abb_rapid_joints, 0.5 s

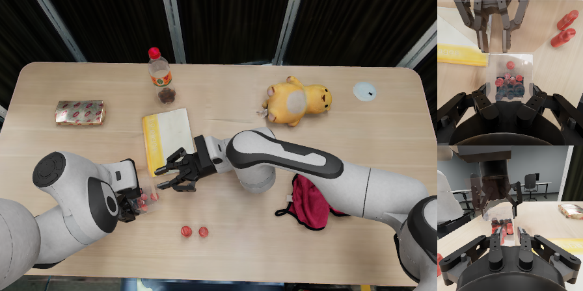R joints 129 -89 -116 -123 -2 144 -153, 423 116 61, -34 92 -20, 94 33 -8, 34. L joints -11 0 0 -163 -43 165 55, 365 190 62, 7 -19 -98, -94 -34 0, 80. Camera 189 -66 904, 38 3 -93, 5 -100 -1
T_ROB_R: MoveAbsJ [128.6,-89.2,-116.2,-122.7,-2.4,143.7,-152.9], vmax, fine, tool0;
T_ROB_R: g_MoveTo 33.7;
T_ROB_L: MoveAbsJ [-11.5,0.0,-0.4,-162.8,-42.5,165.3,54.8], vmax, fine, tool0;
T_ROB_L: g_MoveTo 80.0;

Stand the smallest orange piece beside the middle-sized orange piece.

T_ROB_R: MoveAbsJ [127.4,-83.0,-118.1,-128.5,-8.8,149.6,-151.7], vmax, fine, tool0;
T_ROB_R: g_MoveTo 33.8;
T_ROB_L: g_MoveTo 40.1;
